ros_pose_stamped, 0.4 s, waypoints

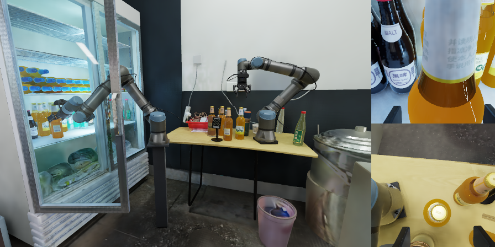R 107 -257 299, -33 10 -94, 26 97 1, 70. L 73 1219 138, 37 79 -49, 91 -42 0, 88. Camera -1278 287 362, 98 -6 -20, -6 -100 -1
right_pose: {position: {x: 0.1068, y: -0.2565, z: 0.2988}, orientation: {x: -0.127, y: -0.976, z: -0.027, w: 0.174}}
right_gripper: {position: 0.0696}
left_pose: {position: {x: 0.0727, y: 1.2188, z: 0.1379}, orientation: {x: -0.729, y: -0.462, z: -0.425, w: 0.272}}
left_gripper: {position: 0.0876}

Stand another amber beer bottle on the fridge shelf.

right_pose: {position: {x: 0.1068, y: -0.2566, z: 0.2988}, orientation: {x: -0.127, y: -0.976, z: -0.027, w: 0.174}}
left_pose: {position: {x: 0.0356, y: 1.0955, z: 0.1379}, orientation: {x: -0.760, y: -0.437, z: -0.415, w: 0.243}}
